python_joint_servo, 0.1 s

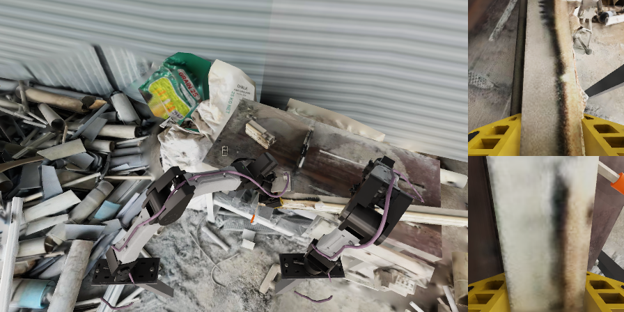R joints -42 92 54 -48 8 56, 191 -512 38, -3 -15 -99, -99 14 1, 41. L joints -59 135 103 -21 26 29, 231 -229 49, -10 -70 -71, -99 14 1, 41. Camera -162 -33 905, 56 -3 -83, -3 -100 1
right.servo_j([-0.730, 1.597, 0.943, -0.838, 0.134, 0.970])
right.gripper.move(0.041)
left.servo_j([-1.037, 2.354, 1.805, -0.365, 0.458, 0.507])
left.gripper.move(0.041)

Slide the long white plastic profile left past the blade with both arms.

right.servo_j([-0.750, 1.576, 0.919, -0.841, 0.110, 0.965])
right.gripper.move(0.078)
left.servo_j([-1.036, 2.412, 1.925, -0.448, 0.454, 0.529])
left.gripper.move(0.078)
